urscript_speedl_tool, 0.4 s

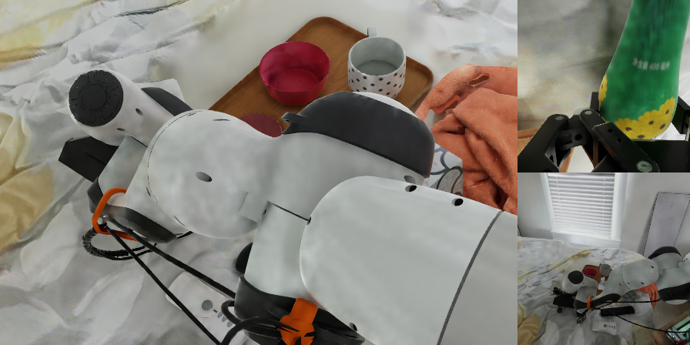R -350 847 752, -14 83 54, -81 -41 42, 65. Camera 862, -15 79 60, 98 18 0

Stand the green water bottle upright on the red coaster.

speedl(in_tool([-0.050, 0.022, -0.079, -0.02, 0.02, -0.10]), a=5)
rq_move(182)
